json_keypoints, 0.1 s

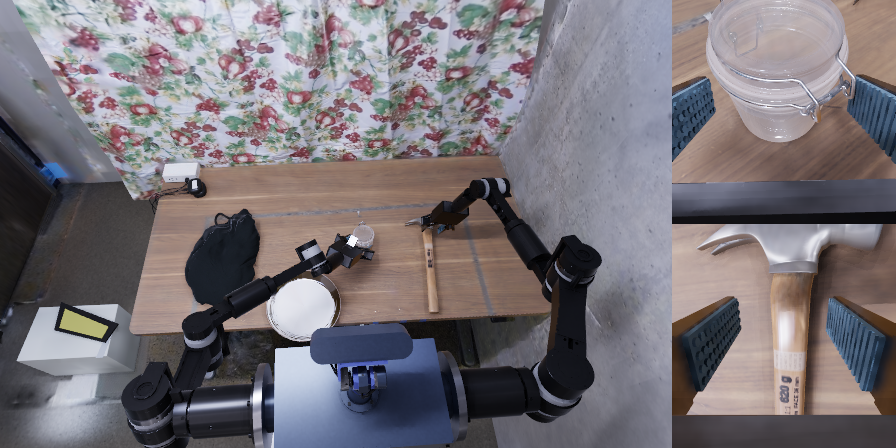R 649 -356 75, 21 17 -96, -10 -98 -19, 56. L 622 -87 57, 63 -44 -64, -57 -82 1, 82. Camera -138 44 1384, 54 -3 -84, -6 -100 -1
{"right": {"points": [624.5, -376.6, 190.2, 653.1, -319.0, 82.0, 645.6, -393.4, 67.3]}, "left": {"points": [546.2, -34.2, 134.6, 592.8, -128.6, 57.8, 650.5, -44.6, 57.2]}}

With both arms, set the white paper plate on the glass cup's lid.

{"right": {"points": [612.2, -382.8, 221.5, 641.1, -325.1, 113.0, 633.3, -401.3, 98.4]}, "left": {"points": [522.6, -20.2, 155.4, 569.1, -115.0, 78.2, 628.2, -29.4, 78.7]}}
